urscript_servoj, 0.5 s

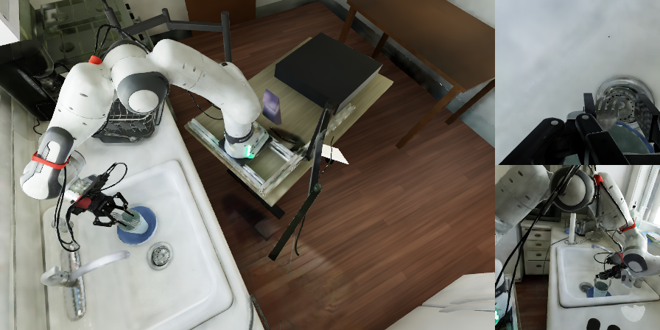R joints -20 43 1 -94 36 98 37, 554 -35 27, -26 73 -63, 95 30 -4, 39. Camera 408 464 904, -34 -34 -87, -71 71 0
servoj([-0.3540, 0.7553, 0.0148, -1.6367, 0.6335, 1.7188, 0.6375])
rq_move(143)

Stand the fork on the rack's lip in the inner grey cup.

servoj([-0.3855, 0.7174, 0.0055, -1.5592, 0.5586, 1.5975, 0.6645])
